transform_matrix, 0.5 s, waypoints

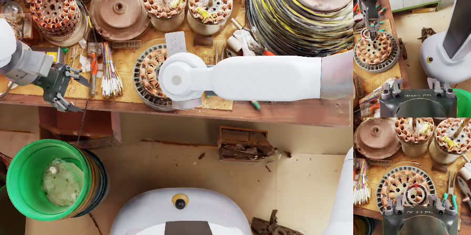R 466 13 534, 35 3 -94, 11 -99 1, 55. L 378 232 595, -15 -44 -89, -95 32 0, 59. Camera 142 16 1583, 19 0 -98, -2 -100 0
right matrix: 0.931 0.115 0.345 0.466 0.110 -0.993 0.034 0.013 0.347 0.006 -0.938 0.534; gripper: 0.055
left matrix: -0.286 -0.946 -0.150 0.378 -0.838 0.323 -0.439 0.232 0.464 0.000 -0.886 0.595; gripper: 0.059

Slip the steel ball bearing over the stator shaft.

right matrix: 0.928 0.148 0.343 0.470 0.142 -0.989 0.043 0.032 0.346 0.009 -0.938 0.535; gripper: 0.015
left matrix: -0.285 -0.947 -0.150 0.394 -0.840 0.322 -0.437 0.220 0.462 0.002 -0.887 0.603; gripper: 0.060
